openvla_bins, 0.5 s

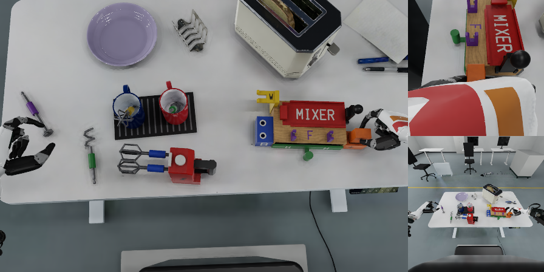R 393 -3 1038, -70 16 70, 4 -96 27, 24, tips -50 108 195, -57 155 213, -55 106 159, -75 108 152, -96 111 146. L -327 -1 857, 84 -44 33, -51 -84 19, 39, tips 34 106 189, 38 178 197, 42 129 142, 58 138 132, 77 146 123. Camera 1075, 0 -26 -97

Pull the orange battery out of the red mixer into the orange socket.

128 131 138 128 128 128 26 128 128 128 128 128 128 128 128 128 128 128 128 128 128 128 128 128 128 128 128 128 112 128 128 128 128 128 128 128 128 128 128 128 128 128 128 128
